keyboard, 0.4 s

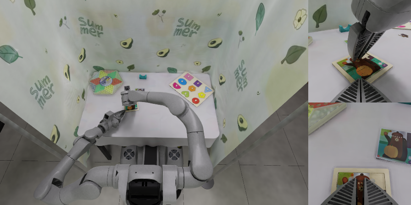R -192 1153 760, -8 87 49, 99 0 17, 10. L -234 1158 675, 47 42 78, 85 0 -52, 0. Camera 1177, -1 84 55, 100 1 0

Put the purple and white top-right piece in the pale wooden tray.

R> r5
